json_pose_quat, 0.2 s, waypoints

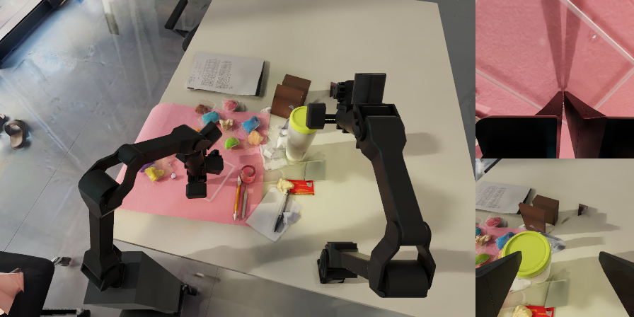R 357 -317 283, 76 -2 -65, -3 -100 1, 86. L 296 77 15, 0 0 -100, -100 -4 0, 0. Camera -125 -46 856, 51 -1 -86, -2 -100 0
{"right": {"position": [0.357, -0.317, 0.283], "rotation": [0.009, 0.909, -0.010, 0.416], "gripper": 0.086}, "left": {"position": [0.296, 0.077, 0.015], "rotation": [0.000, 0.722, -0.692, 0.001], "gripper": 0.000}}

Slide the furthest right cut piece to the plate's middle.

{"left": {"position": [0.296, 0.077, 0.020]}}
